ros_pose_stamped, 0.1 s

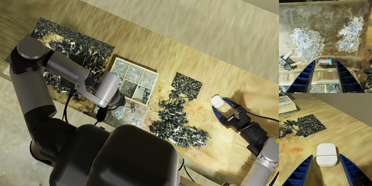R 403 -313 14, 44 76 -47, 86 -50 -1, 64. L 212 164 21, 1 0 -100, -2 100 0, 46. Camera 137 -3 1020, 15 7 -99, 41 -91 0
right_pose: {position: {x: 0.4033, y: -0.3131, z: 0.0143}, orientation: {x: -0.744, y: -0.426, z: -0.445, w: 0.259}}
right_gripper: {position: 0.0636}
left_pose: {position: {x: 0.2124, y: 0.1642, z: 0.0214}, orientation: {x: -0.010, y: 1.000, z: 0.001, w: 0.003}}
left_gripper: {position: 0.0463}

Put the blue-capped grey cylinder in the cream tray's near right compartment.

right_pose: {position: {x: 0.3966, y: -0.3174, z: 0.0498}, orientation: {x: -0.743, y: -0.427, z: -0.445, w: 0.257}}
right_gripper: {position: 0.0645}
left_pose: {position: {x: 0.2115, y: 0.1642, z: 0.0142}, orientation: {x: -0.009, y: 1.000, z: 0.002, w: 0.004}}
left_gripper: {position: 0.0460}
